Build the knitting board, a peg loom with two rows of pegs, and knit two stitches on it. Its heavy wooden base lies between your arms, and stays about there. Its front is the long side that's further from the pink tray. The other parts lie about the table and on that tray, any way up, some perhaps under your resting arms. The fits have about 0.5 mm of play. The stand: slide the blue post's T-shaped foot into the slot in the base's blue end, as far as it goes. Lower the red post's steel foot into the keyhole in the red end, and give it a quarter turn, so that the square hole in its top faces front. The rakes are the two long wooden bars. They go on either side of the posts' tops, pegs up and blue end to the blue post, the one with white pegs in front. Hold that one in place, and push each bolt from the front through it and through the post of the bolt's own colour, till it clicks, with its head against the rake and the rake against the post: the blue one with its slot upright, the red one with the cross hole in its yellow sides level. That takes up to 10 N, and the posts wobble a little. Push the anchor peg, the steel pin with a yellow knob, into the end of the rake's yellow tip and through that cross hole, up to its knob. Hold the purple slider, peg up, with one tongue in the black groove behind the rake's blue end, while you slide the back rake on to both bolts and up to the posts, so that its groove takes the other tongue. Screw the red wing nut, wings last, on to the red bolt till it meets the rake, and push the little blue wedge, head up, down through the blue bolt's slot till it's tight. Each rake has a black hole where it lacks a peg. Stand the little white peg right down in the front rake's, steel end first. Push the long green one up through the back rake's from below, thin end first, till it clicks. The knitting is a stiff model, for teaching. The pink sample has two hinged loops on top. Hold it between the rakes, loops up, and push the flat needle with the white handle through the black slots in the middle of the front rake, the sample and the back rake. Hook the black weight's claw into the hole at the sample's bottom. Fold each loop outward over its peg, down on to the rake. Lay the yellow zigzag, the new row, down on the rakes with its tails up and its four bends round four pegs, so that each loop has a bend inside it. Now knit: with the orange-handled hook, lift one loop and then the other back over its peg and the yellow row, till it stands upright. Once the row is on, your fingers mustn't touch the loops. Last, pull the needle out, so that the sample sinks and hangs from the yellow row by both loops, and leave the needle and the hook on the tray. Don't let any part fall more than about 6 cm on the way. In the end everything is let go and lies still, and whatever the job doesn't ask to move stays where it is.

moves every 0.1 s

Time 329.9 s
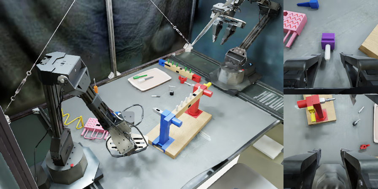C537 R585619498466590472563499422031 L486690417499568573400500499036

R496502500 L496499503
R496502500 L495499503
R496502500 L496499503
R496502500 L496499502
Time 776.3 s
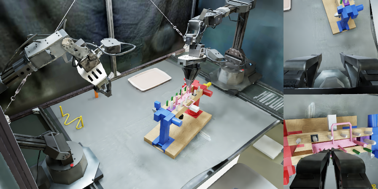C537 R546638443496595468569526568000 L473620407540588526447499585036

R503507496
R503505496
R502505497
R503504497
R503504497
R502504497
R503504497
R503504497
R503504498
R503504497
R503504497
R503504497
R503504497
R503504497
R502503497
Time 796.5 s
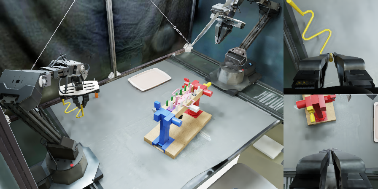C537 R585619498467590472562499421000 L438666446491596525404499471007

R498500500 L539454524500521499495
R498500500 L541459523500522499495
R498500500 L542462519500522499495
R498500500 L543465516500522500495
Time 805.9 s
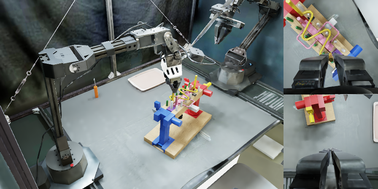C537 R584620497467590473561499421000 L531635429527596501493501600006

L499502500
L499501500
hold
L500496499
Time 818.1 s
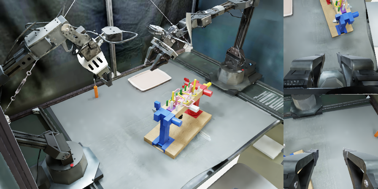C537 R507632466433564461545494411040 L474611408541588525448499586023

R499490503 L503505501
R499489503 L503505502
R486497503498503504500 L500515500499499502500
R473505504497504506500 L496524499
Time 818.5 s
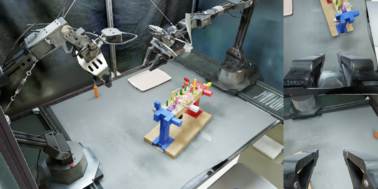C537 R505633466432562462545494411040 L474613407541588525448499586023

R464511504496505507500 L494530498499498501500
R473504505497504506500 L496523499
R474505507497505506500 L500513500
R470507507497505508500 L501507501
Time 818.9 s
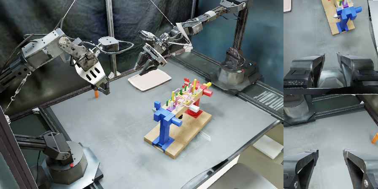C537 R495639467426557464541494409040 L472618406541587526447500585023

R467510509496505508500 L502506502
R475505509497505506500 L502505502
R479503509497505506500 L502506502
R482501508498504506500 L502505501
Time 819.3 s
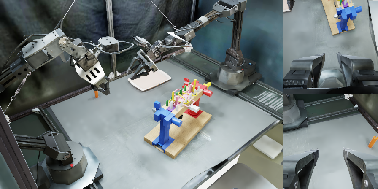C537 R486645469422552466536494407040 L472618406541587526447500585023

R483501507498503506500 L502505502
R485498508498503505500 L502505502
R487497507498503504500 L502505501
R490495506498502504500 L502505502
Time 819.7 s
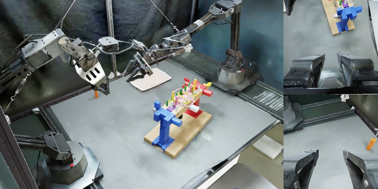C537 R482648471419549467534494406040 L472618406541587526447500585023

R491494506499502504500 L502505502
R492493505499502504500 L502505502
R492494506498502503500 L502505502
R492494505499502503500 L502505502
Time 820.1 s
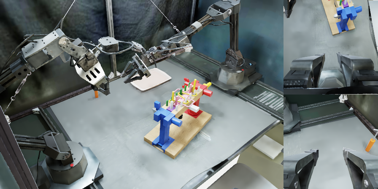C537 R479650471418548468533494406040 L472619406541587526447500585023

R494492505499502503500 L502505502
R496490504499501503500 L502505501
R497489503499501503500 L503504501
R498489503 L502504502
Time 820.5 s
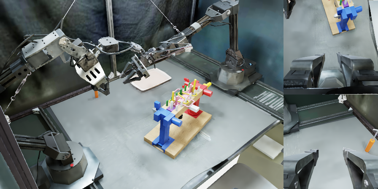C537 R479651472418547468533494406040 L472619406541587526447500585023

R498488503 L502504502
R499489503 L503504501
R498488503 L502504501
R498488503 L502504502
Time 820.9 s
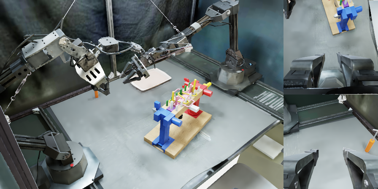C537 R478651472417547469533494406040 L472619406541587526447500585023

R498488504 L502504502
R498488503 L503504501
R498488503 L502504502
R499489503 L503504501
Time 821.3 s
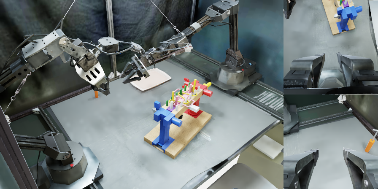C537 R478651472417547469532494406040 L472619407541587526447500585023

R499489503 L503504501
R498488504 L503504501
R499489503 L502504502
R489498509499503505500 L502504501
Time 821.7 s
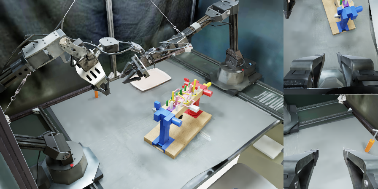C537 R478651472417546469532494406040 L472619407541588526447500585023

R479509515498505507500 L502503501
R472517519498507508500 L502503501
R480511515498505506500 L502503501
R481510515498505506500 L502503501
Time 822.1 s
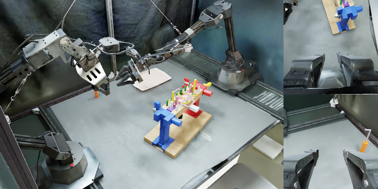C537 R471658477412540473527495404040 L472619407541588526447500585023

R480514516499505507500 L502503501
R476519521499507508500 L502503501
R483509517499505507500 L501503501
R484510518499505507500 L502503501
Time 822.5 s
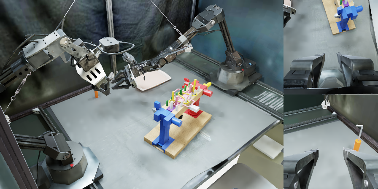C537 R464666482408534479521496402040 L472619407541588526447500585023

R482513520499505508500 L501503501
R480519524499506508500 L502503501
R486510518499505506500 L501503501
R487508517499505506500 L502503501
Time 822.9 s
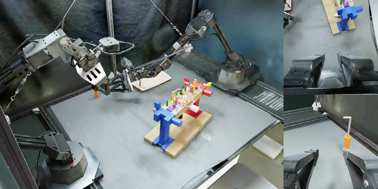C537 R459674489405528484516497401040 L472619407541588526447500585023

R487507515500504506500 L501503501
R487508517500504506500 L501503501
R488506517500504506500 L502503501
R492500512500503504500 L501503501
